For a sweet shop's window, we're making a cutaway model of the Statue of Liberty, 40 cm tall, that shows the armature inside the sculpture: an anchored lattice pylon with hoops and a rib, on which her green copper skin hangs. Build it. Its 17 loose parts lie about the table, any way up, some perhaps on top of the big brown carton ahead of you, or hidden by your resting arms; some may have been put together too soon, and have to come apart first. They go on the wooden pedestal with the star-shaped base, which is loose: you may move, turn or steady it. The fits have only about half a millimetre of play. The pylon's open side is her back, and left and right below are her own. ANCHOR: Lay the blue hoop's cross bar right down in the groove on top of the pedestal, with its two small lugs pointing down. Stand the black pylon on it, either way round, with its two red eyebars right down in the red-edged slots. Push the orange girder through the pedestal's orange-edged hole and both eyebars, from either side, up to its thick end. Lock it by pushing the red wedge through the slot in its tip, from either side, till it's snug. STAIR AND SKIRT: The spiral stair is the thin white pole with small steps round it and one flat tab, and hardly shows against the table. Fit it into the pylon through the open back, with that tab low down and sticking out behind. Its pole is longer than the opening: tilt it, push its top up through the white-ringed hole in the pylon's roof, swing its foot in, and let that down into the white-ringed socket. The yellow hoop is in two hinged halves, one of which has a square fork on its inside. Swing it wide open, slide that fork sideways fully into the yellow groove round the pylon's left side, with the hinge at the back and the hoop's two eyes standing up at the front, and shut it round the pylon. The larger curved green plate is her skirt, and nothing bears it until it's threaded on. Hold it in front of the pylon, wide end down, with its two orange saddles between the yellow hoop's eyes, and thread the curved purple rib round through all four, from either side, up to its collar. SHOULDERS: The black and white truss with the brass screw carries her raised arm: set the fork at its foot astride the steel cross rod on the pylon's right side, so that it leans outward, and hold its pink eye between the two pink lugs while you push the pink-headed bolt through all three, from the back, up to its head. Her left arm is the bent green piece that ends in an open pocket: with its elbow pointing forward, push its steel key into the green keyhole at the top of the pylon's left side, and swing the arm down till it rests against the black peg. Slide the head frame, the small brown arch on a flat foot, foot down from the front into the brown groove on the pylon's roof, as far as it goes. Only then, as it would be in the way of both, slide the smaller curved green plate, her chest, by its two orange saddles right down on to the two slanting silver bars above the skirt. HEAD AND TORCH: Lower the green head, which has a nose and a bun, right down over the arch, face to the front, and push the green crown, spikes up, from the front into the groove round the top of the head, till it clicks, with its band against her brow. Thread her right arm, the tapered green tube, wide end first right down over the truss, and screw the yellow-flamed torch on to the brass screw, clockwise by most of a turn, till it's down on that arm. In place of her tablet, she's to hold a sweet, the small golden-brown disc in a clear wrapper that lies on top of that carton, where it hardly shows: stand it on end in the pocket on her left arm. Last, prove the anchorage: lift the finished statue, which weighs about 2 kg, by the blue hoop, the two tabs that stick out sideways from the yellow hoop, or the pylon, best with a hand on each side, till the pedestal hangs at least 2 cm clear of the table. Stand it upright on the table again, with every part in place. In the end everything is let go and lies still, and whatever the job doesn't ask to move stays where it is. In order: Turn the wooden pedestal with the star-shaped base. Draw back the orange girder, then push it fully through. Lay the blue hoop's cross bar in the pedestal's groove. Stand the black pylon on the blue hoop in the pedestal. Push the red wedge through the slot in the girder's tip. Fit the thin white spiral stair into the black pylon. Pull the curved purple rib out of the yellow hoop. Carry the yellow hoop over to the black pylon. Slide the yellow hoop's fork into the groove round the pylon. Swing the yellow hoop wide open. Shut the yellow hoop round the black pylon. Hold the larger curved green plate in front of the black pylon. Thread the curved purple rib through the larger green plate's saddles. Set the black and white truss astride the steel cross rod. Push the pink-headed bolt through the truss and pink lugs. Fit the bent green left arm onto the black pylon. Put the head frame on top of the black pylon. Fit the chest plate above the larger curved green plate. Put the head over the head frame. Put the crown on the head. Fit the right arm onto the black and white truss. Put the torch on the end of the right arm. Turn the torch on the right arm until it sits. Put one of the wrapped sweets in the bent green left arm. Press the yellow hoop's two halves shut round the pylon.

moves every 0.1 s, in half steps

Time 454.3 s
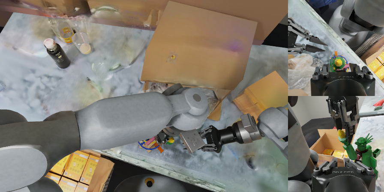C570 R536707275414549485496522597018e654661215 L522700280500600494414497449055e445588259

L500500496504464494500
L498500500506464494500
L498502502506464494500e477500492
L496500500506464496500e481496487
L500500498506464494500
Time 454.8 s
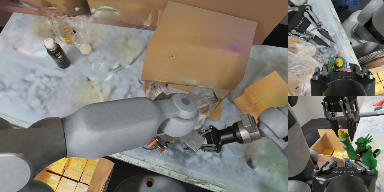C570 R536707275414549485496522597018e654661215 L523700280507600500437504423055e441587256

L500500500506464494500
L498500498506464494500e503474458
L500498498508464493500e514466445
L492500505508464497500
L492502503506464498500
